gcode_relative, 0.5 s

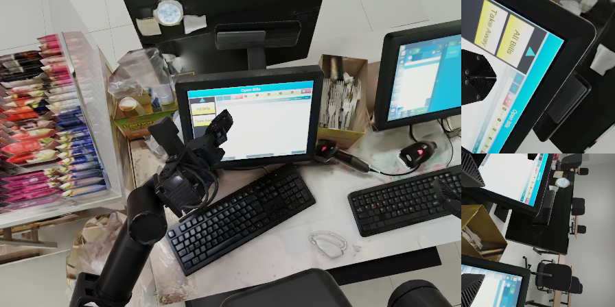R 269 -447 395, 90 35 -28, 37 -93 3, 103. L 509 -25 287, 71 -54 -45, -16 -75 65, 0. Camera 177 39 1145, 26 -6 -96, -22 -97 0

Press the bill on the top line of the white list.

T2 G91 G1 X5.0 Y-0.3 Z-3.5
